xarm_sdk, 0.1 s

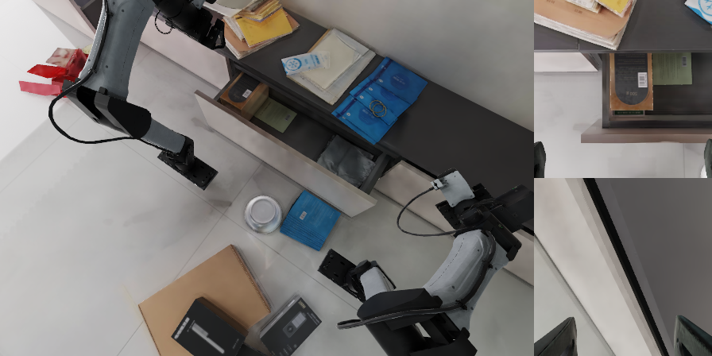R 318 -413 318, 66 -6 -75, 69 -36 63, 60. L 269 370 461, 48 0 -88, 1 -100 0, 98. Camera -103 -79 959, 26 18 -95, 57 -82 0
right.set_servo_cartesian([317.7, -412.6, 317.8, 139.8, -11.3, 72.1])
right.set_gripper_position(516)
left.set_servo_cartesian([268.5, 370.4, 461.0, 179.8, -28.5, 0.7])
left.set_gripper_position(850)

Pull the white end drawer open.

right.set_servo_cartesian([323.5, -415.9, 287.2, 137.8, -4.2, 84.4])
right.set_gripper_position(453)
